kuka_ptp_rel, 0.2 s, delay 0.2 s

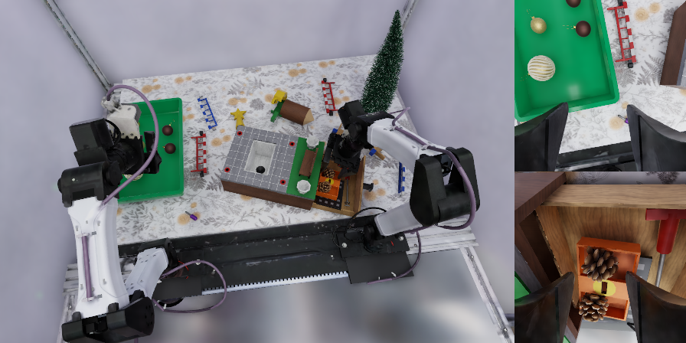R joints 9 83 51 -50 -8 35, 229 -224 64, 15 15 -98, -40 -89 -20, 56. L joints 6 51 65 -57 13 11, 233 303 250, 73 -14 -66, -18 -98 1, 63. Camera -167 44 881, 46 -3 -89, -11 -99 -2

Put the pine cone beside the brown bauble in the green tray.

R: PTP_REL {A1 -0.64, A2 0.41, A3 -0.65, A4 2.34, A5 -0.25, A6 -0.61}
R: GRIP(43.3)
L: GRIP(64.1)
